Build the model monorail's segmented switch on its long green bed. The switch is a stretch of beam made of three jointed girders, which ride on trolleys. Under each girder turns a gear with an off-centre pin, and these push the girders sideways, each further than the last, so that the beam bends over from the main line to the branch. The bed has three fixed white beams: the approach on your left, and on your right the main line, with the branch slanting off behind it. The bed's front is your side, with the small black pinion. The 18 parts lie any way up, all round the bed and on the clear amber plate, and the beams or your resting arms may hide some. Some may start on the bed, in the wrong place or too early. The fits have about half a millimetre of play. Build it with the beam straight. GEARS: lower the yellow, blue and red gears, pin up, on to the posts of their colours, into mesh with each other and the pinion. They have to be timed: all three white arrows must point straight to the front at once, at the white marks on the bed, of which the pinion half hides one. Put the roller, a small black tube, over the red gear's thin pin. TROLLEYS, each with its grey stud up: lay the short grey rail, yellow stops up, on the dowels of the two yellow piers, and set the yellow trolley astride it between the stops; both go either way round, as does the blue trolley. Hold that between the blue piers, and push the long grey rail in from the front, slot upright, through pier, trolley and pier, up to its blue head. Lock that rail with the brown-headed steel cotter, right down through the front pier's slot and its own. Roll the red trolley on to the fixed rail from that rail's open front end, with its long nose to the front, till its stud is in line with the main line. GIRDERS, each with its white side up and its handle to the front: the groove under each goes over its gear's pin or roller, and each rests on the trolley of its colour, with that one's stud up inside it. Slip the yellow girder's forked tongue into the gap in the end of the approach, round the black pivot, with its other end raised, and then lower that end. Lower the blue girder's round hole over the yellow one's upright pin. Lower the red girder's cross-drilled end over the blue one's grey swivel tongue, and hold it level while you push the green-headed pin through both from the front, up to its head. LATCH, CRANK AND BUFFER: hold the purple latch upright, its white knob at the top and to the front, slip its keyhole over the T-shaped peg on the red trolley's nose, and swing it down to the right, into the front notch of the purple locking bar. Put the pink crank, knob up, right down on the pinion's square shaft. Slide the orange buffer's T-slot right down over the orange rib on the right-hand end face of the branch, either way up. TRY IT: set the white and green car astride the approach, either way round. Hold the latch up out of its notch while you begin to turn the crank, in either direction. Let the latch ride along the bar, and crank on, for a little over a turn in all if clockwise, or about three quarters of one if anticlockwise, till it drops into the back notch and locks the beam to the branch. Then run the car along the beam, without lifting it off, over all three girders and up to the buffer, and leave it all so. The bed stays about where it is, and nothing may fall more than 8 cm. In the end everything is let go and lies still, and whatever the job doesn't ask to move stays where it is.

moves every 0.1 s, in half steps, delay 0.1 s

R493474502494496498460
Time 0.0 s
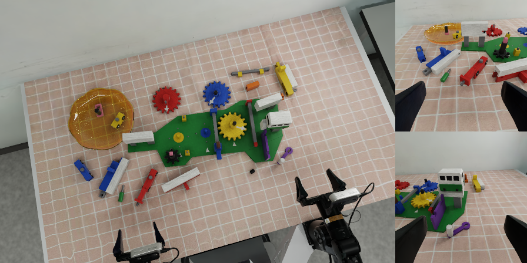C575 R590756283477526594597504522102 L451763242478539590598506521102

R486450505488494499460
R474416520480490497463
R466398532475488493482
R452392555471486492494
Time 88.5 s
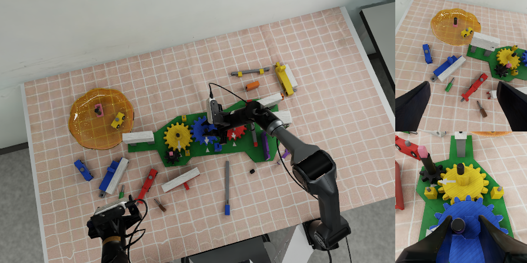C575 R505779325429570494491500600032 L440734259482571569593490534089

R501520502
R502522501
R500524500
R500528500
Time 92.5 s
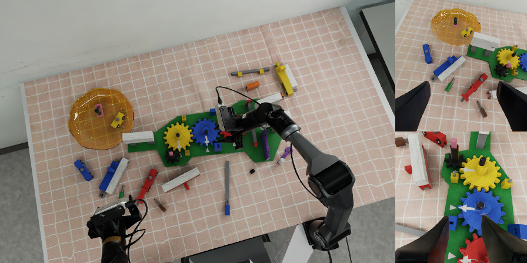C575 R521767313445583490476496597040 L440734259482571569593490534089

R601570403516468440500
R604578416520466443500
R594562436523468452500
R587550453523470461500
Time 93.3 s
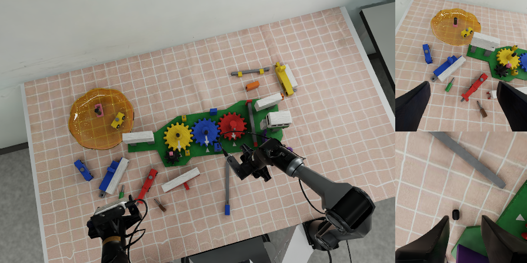C575 R548781292492600496442498582040 L440734259482571569593490534089

R522512496506492491500
R511508499503496495500
R506504502
R504504501
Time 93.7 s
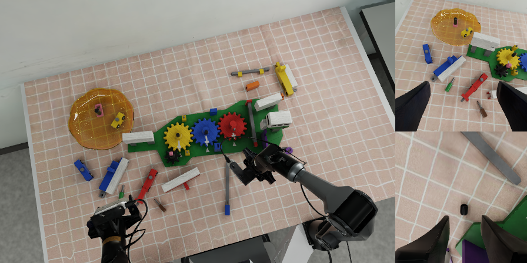C575 R551782290497600499438499579040 L440734259482571569593490534089

R504504501
R502504501
R502504501
hold
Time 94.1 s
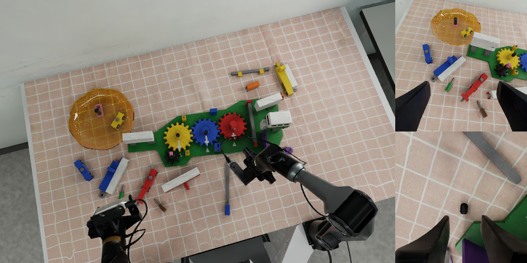C575 R551782291497600500438498579040 L440734259482571569593490534089

hold
hold
hold
R501520498500508500500
R501538498500516500500
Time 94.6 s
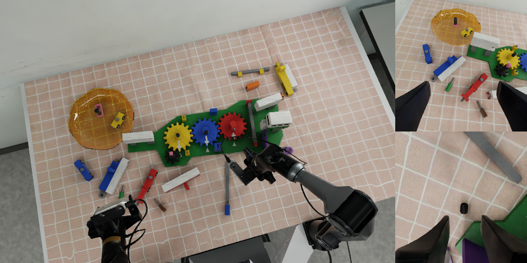C575 R552782291497600500439498579040 L440734259482571569593490534089

R501548498498514499500
R498550499498508499500
R498542499
R498534499
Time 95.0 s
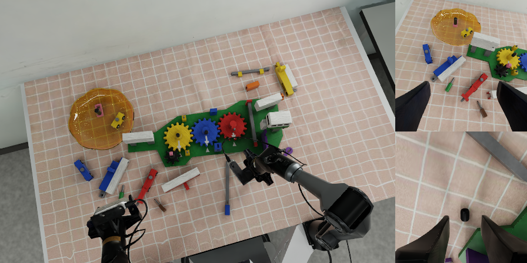C575 R552788291497600501444498583040 L440734259482571569593490534089

R501524498
R501518498
R501514498
R501510498
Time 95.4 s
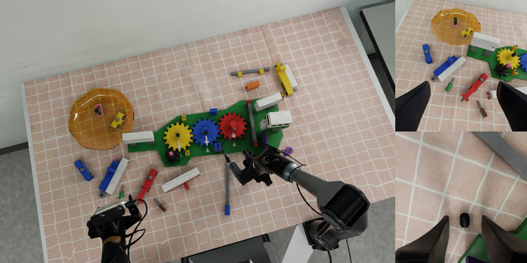C575 R552792291497600501444497583040 L440734259482571569593490534089

R501508498
R501508496
R501508496
R501508496
R501506498498500499460
R499504498498500499460
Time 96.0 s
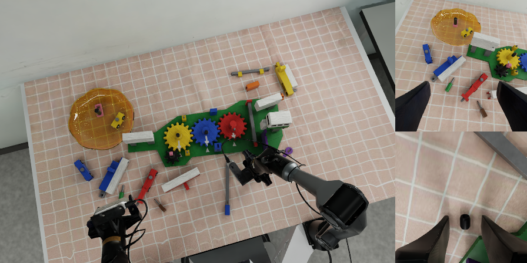C575 R552792291498600501444498583025 L440734259482571569593490534089

R499502498500500500476
R498500499500500500488
R500500500500500500488
R500500500500500500488
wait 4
R500476500
R501450498
R496442484500520500490
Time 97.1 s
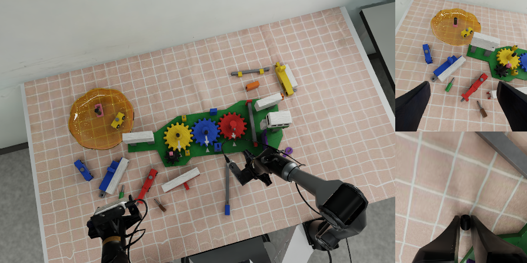C575 R552792290498600501444498583013 L440734259482571569593490534089

R491440471500540500490
R490460460500560500490
R492474454500566500490
R496488455500564500490
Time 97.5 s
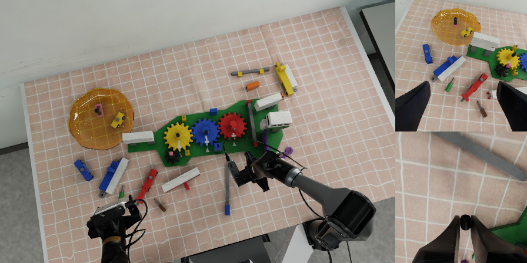C575 R549785284498600501468499595013 L440734259482571569593490534089

R499498458501560498490
R500506469501550498490
R500510477502544501490
R498518491503526503490
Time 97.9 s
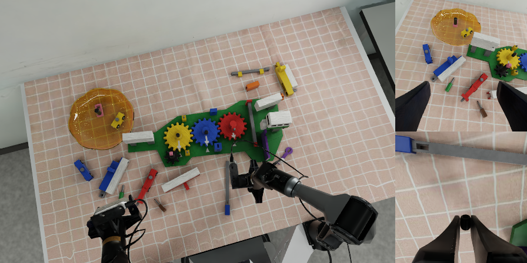C575 R549786276501600499495501600013 L440734259482571569593490534089

R498524499505514503490
R497516505506504502490
R498508506
R501500504
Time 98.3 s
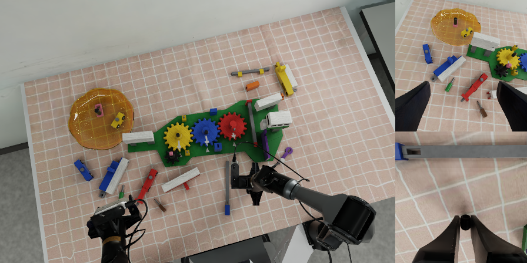C575 R549790275500600501504499600013 L440734259482571569593490534089

R501498504
R501498504
R501498504
hold
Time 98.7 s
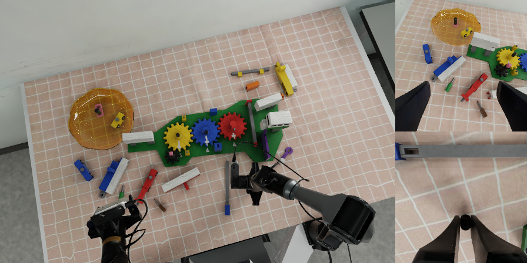C575 R549790276500600502504498600013 L440734259482571569593490534089

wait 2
R499504502
R499508502
R499512502
R501514502498502499490
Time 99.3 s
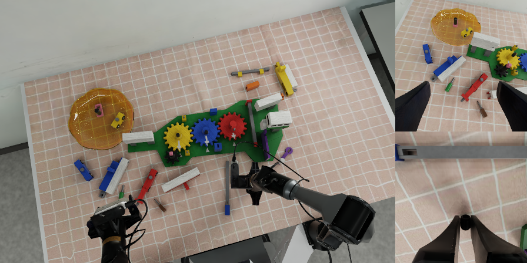C575 R549790276499600502504498600013 L440734259482571569593490534089

R502516501
R502516499
R502512499
R502508501
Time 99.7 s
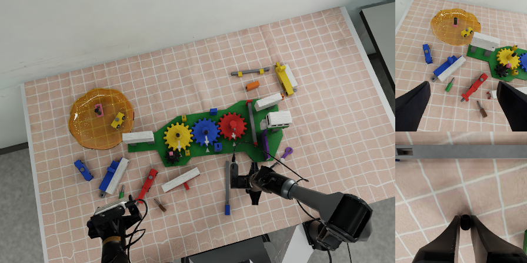C575 R548792276500600502504498600013 L440734259482571569593490534089

R502504501
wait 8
R501502498500500500526
R501502498500498500526
R500502500500498500519
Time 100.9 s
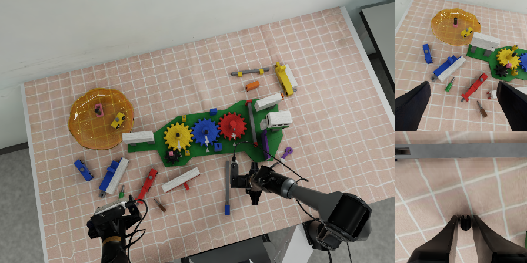C575 R549793276500600502505498600027 L440734259482571569593490534089

hold
R498496499
R498496499
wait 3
R498470501
R496442501501500502500
